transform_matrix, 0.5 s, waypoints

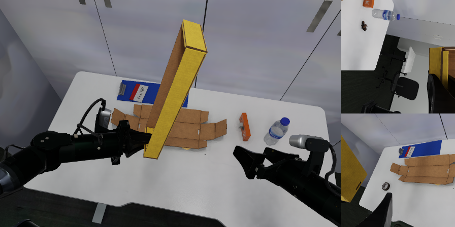R 260 -160 444, 62 62 -48, 36 -77 -53, 99. L 257 87 409, 43 -83 -35, 29 -24 93, 8. Camera 17 -16 958, 51 10 -85, 19 -98 0
right matrix: 0.701 0.360 0.615 0.260 -0.153 -0.767 0.623 -0.160 0.696 -0.531 -0.483 0.444; gripper: 0.099
left matrix: 0.856 0.292 0.426 0.257 0.496 -0.240 -0.834 0.087 -0.142 0.926 -0.351 0.409; gripper: 0.008

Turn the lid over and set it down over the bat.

right matrix: 0.479 0.708 0.518 0.235 -0.074 -0.556 0.828 -0.096 0.874 -0.435 -0.214 0.540; gripper: 0.100
left matrix: 0.935 0.337 0.109 0.217 0.144 -0.083 -0.986 0.021 -0.323 0.938 -0.126 0.492; gripper: 0.000
